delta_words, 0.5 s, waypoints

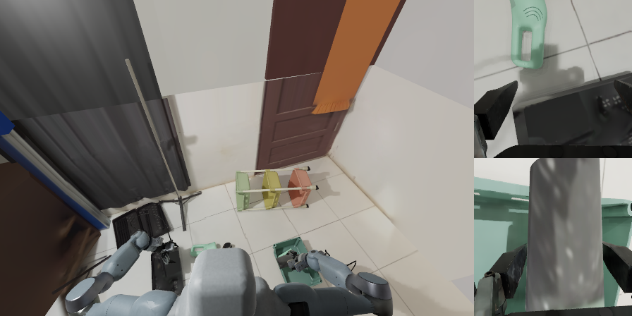R 368 1421 416, -26 92 29, -39 -37 84, 73. L -383 1348 425, 51 86 3, 6 0 -100, 97. Camera 1550, 1 72 70, 100 -1 0

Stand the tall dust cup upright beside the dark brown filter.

R left 127 up 8 away 40 tipaway 19 ccw 13 tipright 22 close 41 L right 0 open 1
